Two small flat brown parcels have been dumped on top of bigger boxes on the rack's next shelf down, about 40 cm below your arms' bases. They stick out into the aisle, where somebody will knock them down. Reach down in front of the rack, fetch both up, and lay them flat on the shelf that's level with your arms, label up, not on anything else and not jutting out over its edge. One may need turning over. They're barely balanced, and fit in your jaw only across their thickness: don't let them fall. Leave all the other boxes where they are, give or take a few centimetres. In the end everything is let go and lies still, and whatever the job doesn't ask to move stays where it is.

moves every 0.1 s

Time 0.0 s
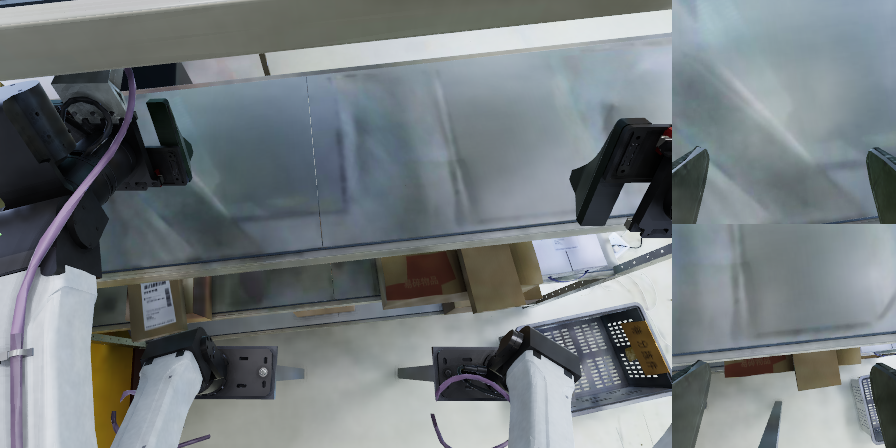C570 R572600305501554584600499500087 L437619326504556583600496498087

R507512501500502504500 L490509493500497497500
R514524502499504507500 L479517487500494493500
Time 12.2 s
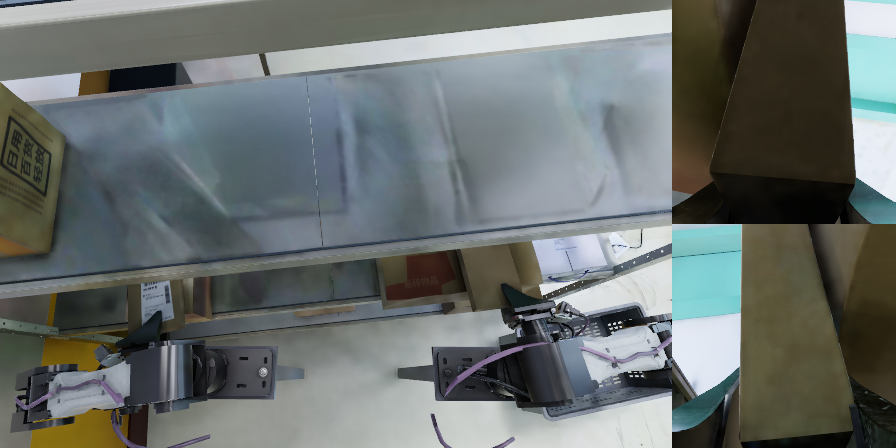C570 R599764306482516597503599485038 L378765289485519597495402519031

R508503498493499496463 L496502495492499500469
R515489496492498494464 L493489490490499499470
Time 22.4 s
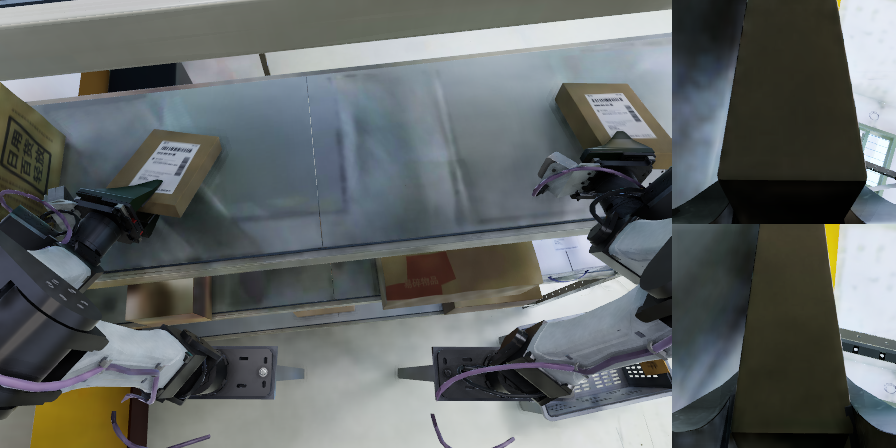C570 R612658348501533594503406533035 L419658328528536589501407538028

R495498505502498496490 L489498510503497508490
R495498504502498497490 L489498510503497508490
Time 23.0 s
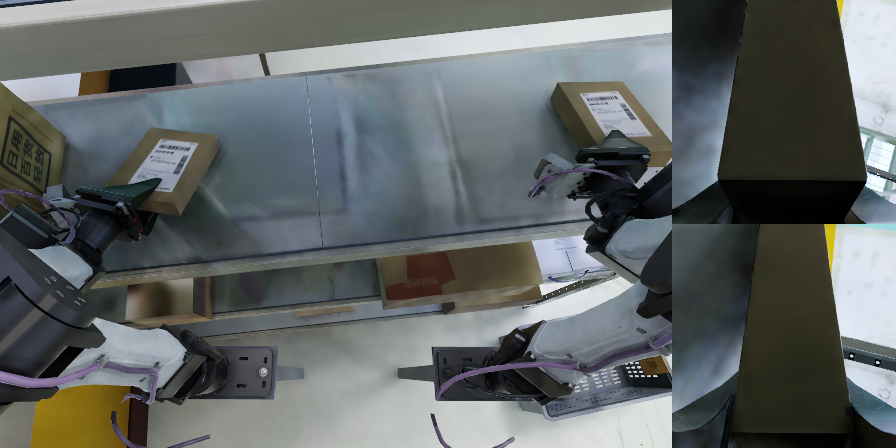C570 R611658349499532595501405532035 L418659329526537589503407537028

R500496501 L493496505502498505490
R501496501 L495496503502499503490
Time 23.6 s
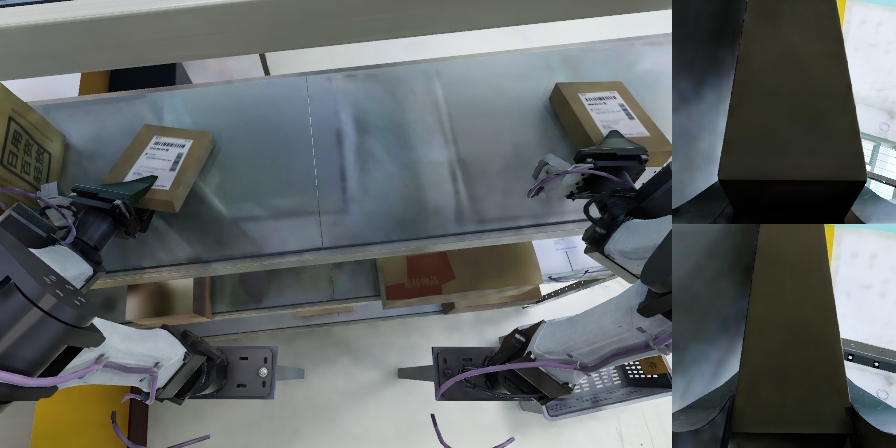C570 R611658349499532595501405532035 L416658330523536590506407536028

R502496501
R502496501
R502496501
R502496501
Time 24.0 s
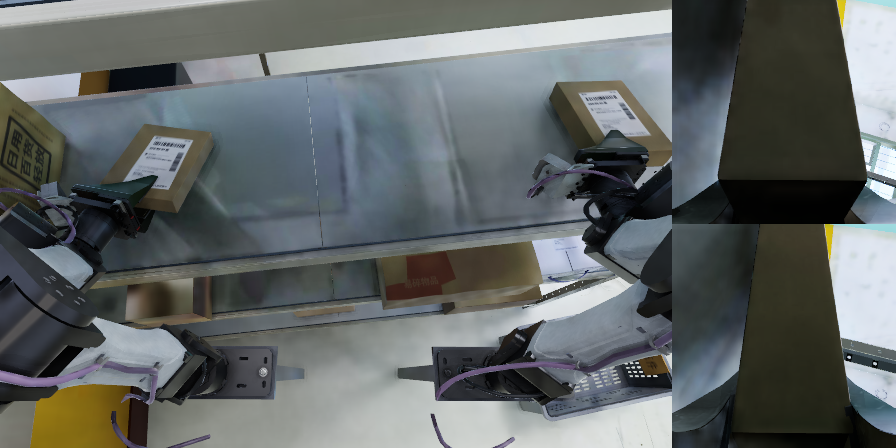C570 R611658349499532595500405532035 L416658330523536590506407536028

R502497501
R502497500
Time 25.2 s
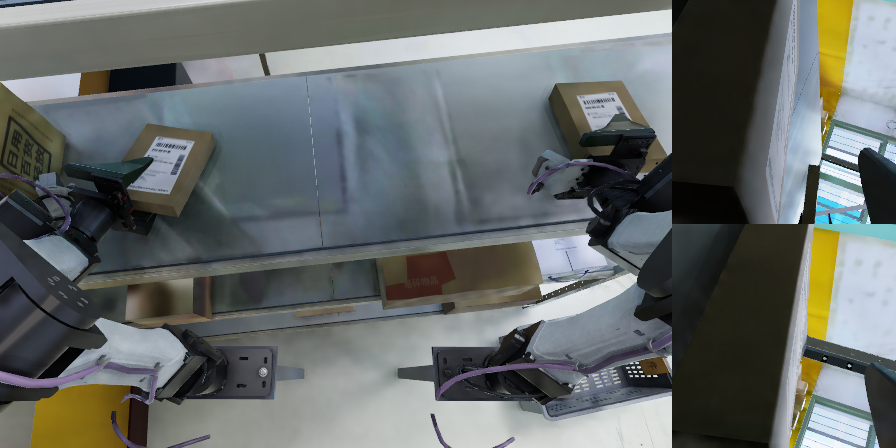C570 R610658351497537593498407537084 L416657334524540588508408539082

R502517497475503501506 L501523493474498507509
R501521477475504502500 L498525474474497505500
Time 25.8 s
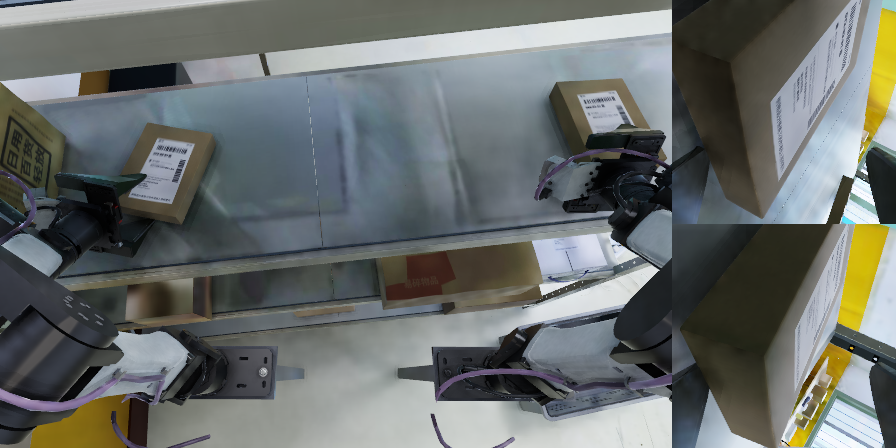C570 R612658343501552585497415552087 L412660325518558580512418556086

R497501458491508505500 L504492459492503499500
R498483462492508505500 L508475462493504498500
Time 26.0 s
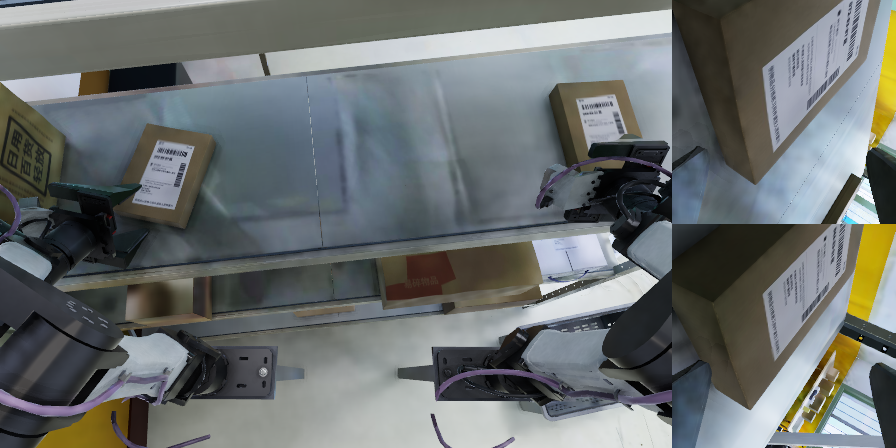C570 R612656338504553584499416553087 L410659319516560579514420558086

R497470463493508504500 L507462465494503497500
R496469468492507505500 L511459468494503496500
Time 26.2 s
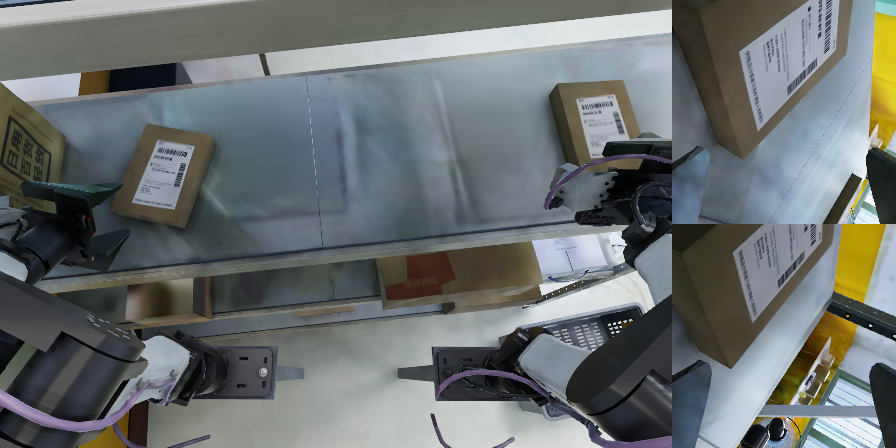C570 R612647333508552585499414552087 L407650316513559580518420557086

R496485477491505507500 L520476473492504492500
R497498482490504508500 L523490477491503490500
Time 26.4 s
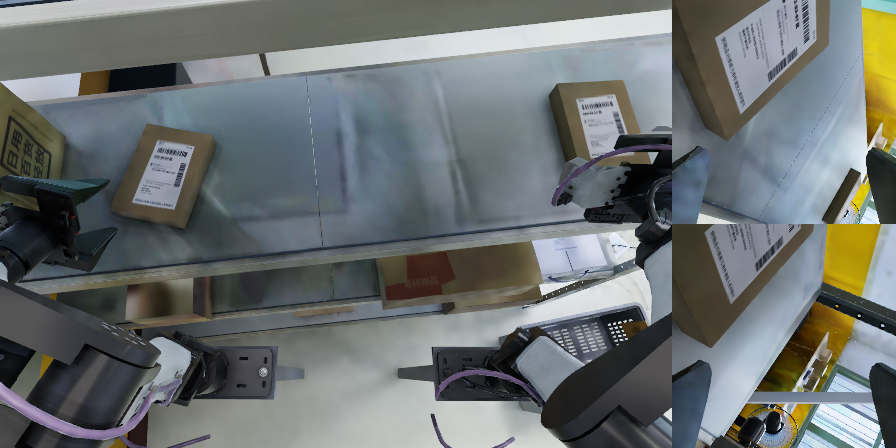C570 R612642332509552585500415552087 L406644314514559580519420556086

R497510484490504508500 L523502480491502489500
R497512486492503507500 L519506483492501491500
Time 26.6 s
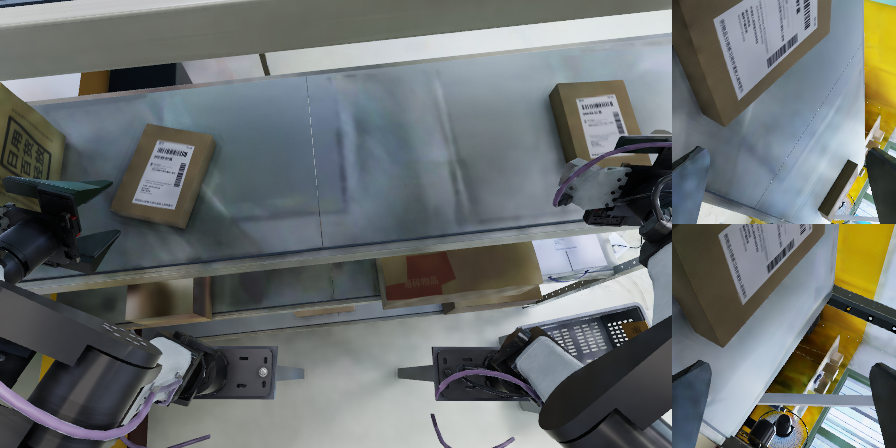C570 R612643331507554584502416554087 L408644314516560578518420557086

R499507488494503504500 L515505486494501493500
R501504490495503503500 L513504487495501494500
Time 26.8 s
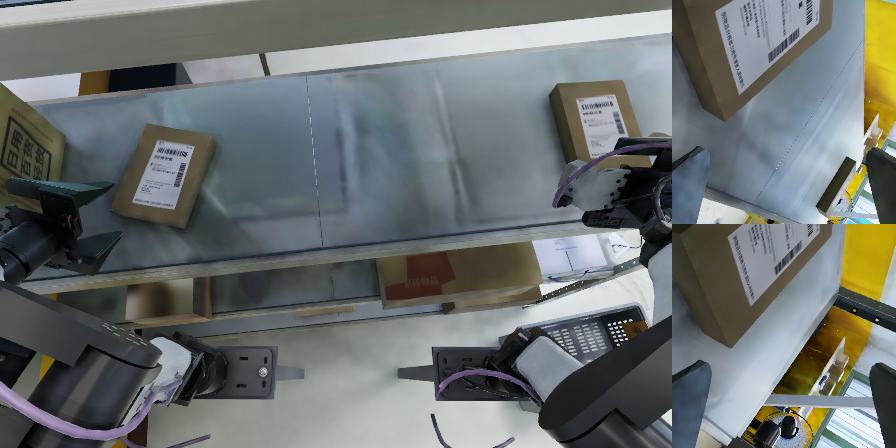C570 R611644330507555583503417555087 L409644313517560578517420558086

R501504491495503503500 L512504488495501495500
R501503491495503503500 L511504488495500495500
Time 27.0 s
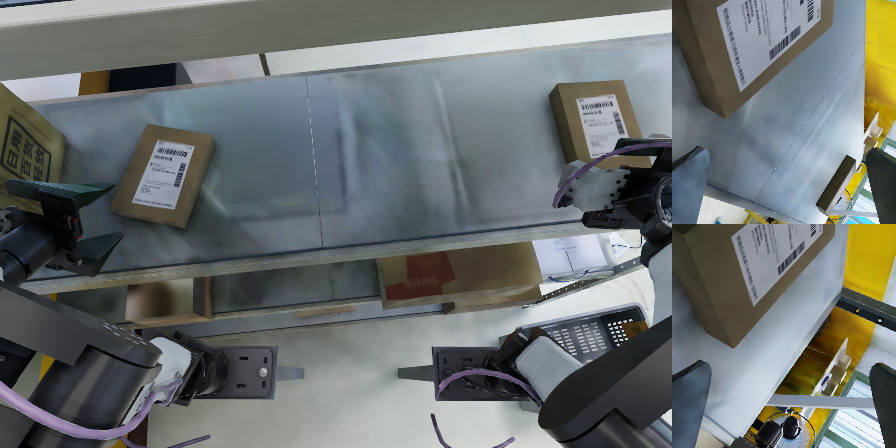C570 R611644330507556582504417556087 L409644312518561578517420558086

R501502492496503502500 L511504490495500495500
R500502494497502502500 L510503491496500496500
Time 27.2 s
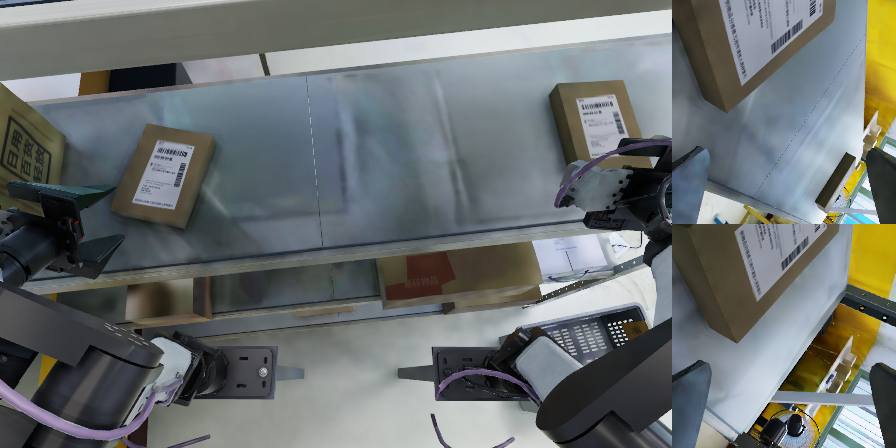C570 R612644329507557582505418557087 L410644312518561577516421559086

R500503496498501501500 L508504493496500496500
R500504498 L505504495497500497500
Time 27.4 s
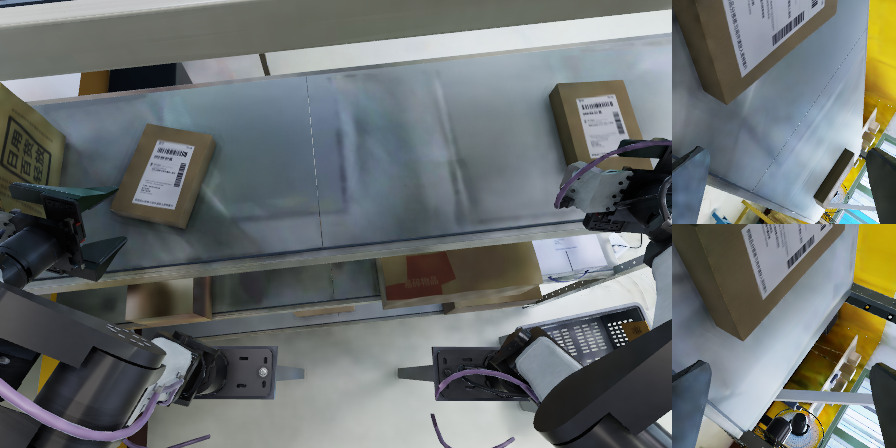C570 R612645328508559581506419558087 L411644311520561576515421560086

R500502499 L503504497497500498500
L501504498
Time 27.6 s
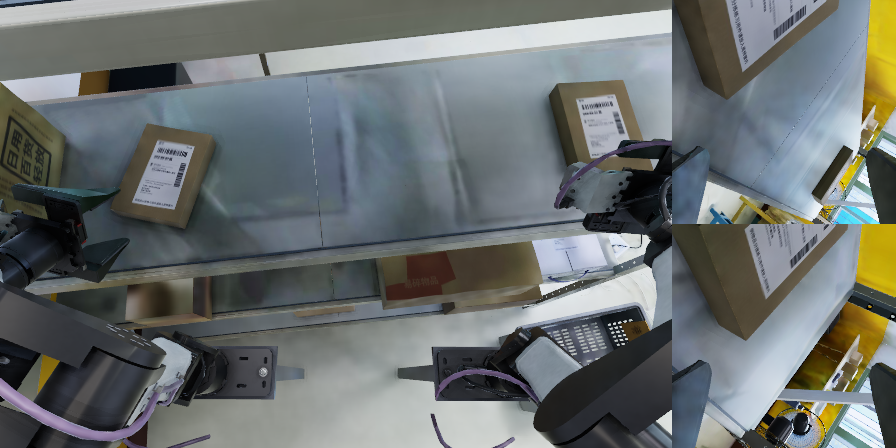C570 R612645328508559580506419559087 L412644310520562576514421560086

L500504499
L499503500
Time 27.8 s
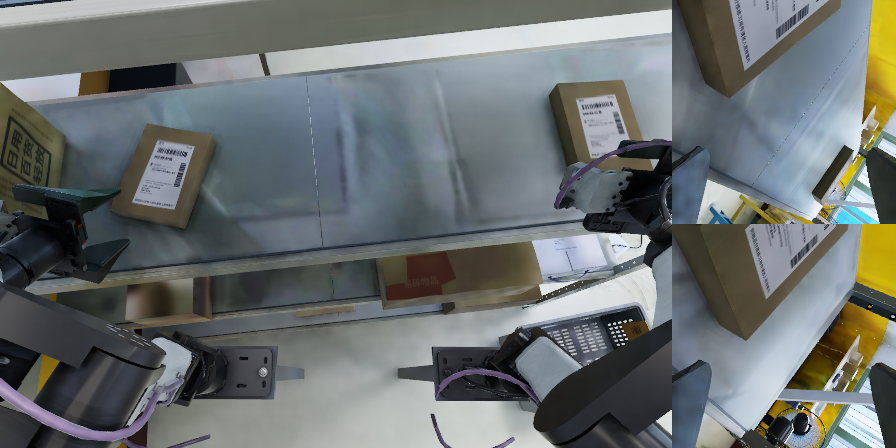C570 R612645328508559580506419559087 L412644310520562576514422561086

L499503500
L500502500
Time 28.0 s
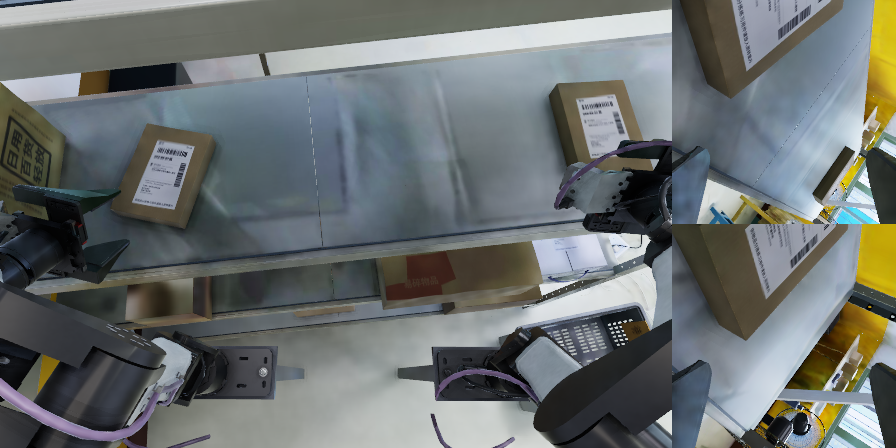C570 R612645328508559580506419559087 L412645310520563575514422561086

hold
hold
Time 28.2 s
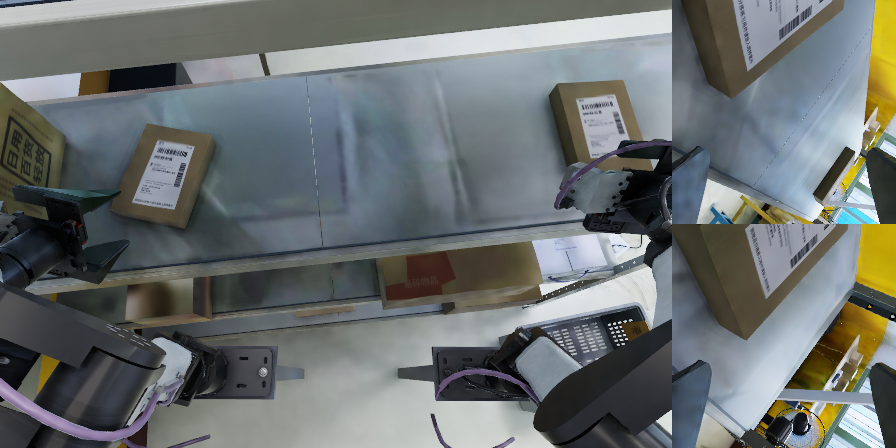C570 R612645328508559580506419559087 L412645310520563575514422561086

hold
hold
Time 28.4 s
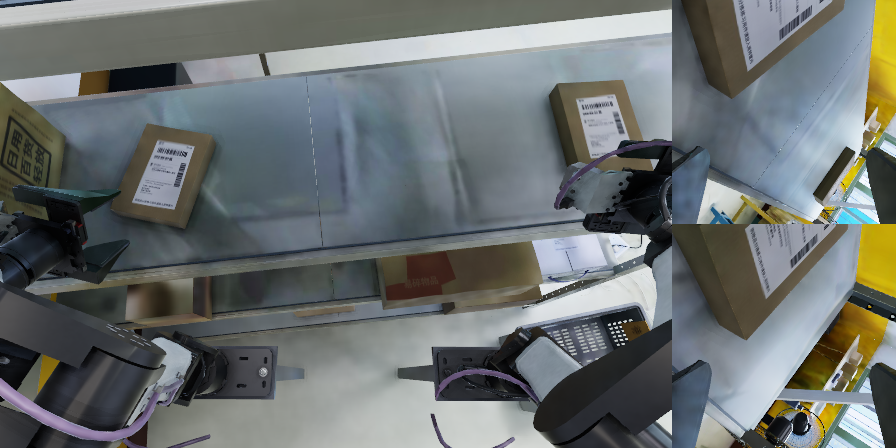C570 R612645328508559580506419559087 L412645310520563575514422561086

hold
hold
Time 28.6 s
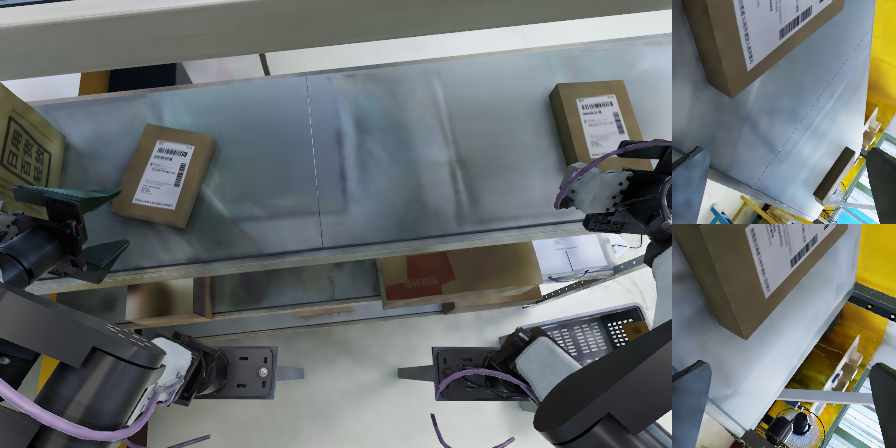C570 R612645328508559580506419559087 L412645310520563575514422561086

hold
hold
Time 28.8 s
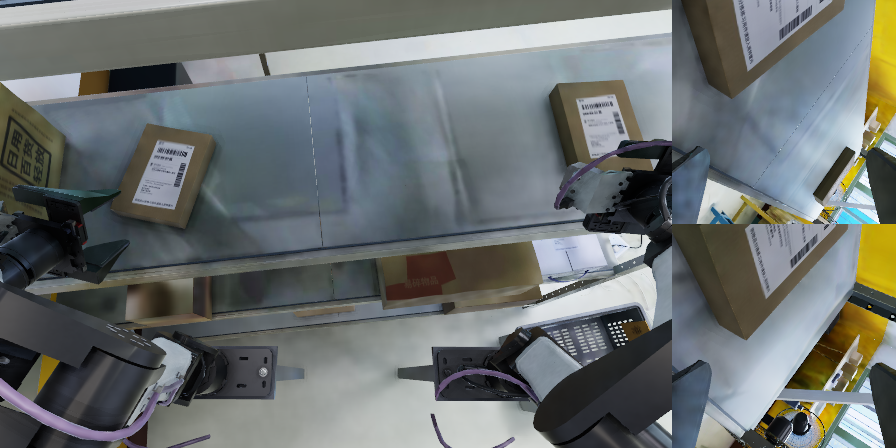C570 R612645328508559580506419559087 L412645310520563575514422561086

hold
hold
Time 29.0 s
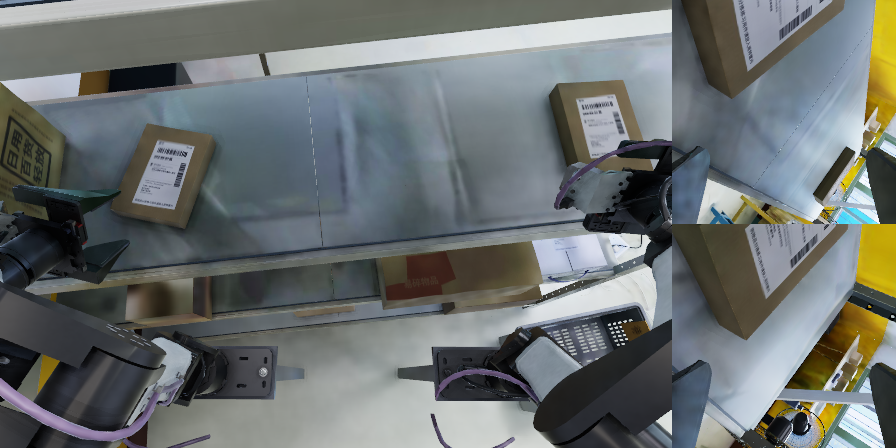C570 R612645328508559580506419559087 L412645310520563575514422561086

hold
hold
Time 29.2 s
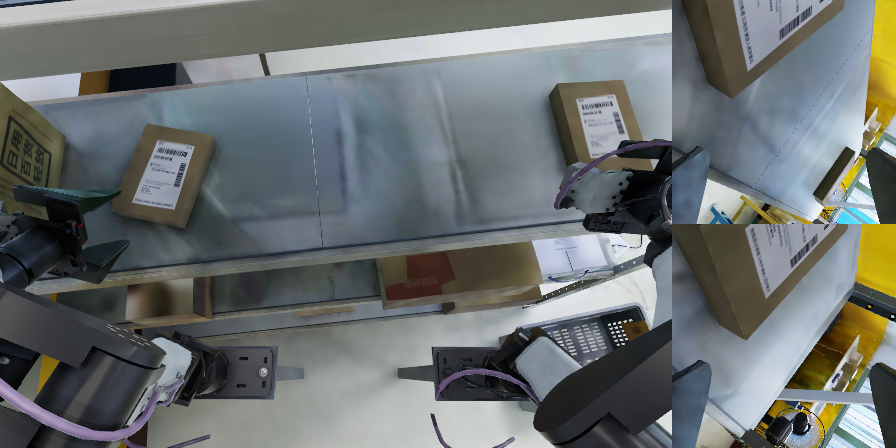C570 R612645328508559580506419559087 L412645310520563575514422561086

done
